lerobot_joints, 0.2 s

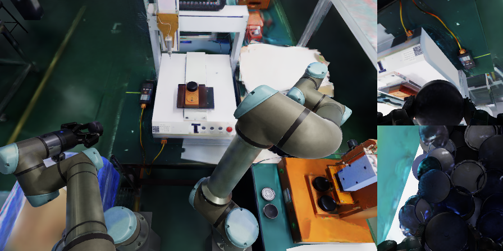R joints 48 -65 94 -128 -96 -54, 553 -577 109, 3 -17 -99, -20 97 -17, 54. L joints 122 -114 142 -153 -135 48, 338 352 269, 71 -38 -59, 49 87 3, 62. Camera -107 -27 993, 54 0 -84, 2 -100 1
{"right_j1.pos": 47.7, "right_j2.pos": -65.3, "right_j3.pos": 94.5, "right_j4.pos": -127.8, "right_j5.pos": -96.2, "right_j6.pos": -54.1, "right_grip.pos": 61, "left_j1.pos": 121.5, "left_j2.pos": -113.9, "left_j3.pos": 142.1, "left_j4.pos": -153.2, "left_j5.pos": -134.6, "left_j6.pos": 47.8, "left_grip.pos": 70}

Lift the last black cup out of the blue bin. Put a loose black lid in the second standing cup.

{"right_j1.pos": 47.7, "right_j2.pos": -65.3, "right_j3.pos": 94.5, "right_j4.pos": -127.8, "right_j5.pos": -96.2, "right_j6.pos": -54.1, "right_grip.pos": 15, "left_j1.pos": 109.9, "left_j2.pos": -121.9, "left_j3.pos": 146.1, "left_j4.pos": -159.3, "left_j5.pos": -146.9, "left_j6.pos": 60.1, "left_grip.pos": 25}
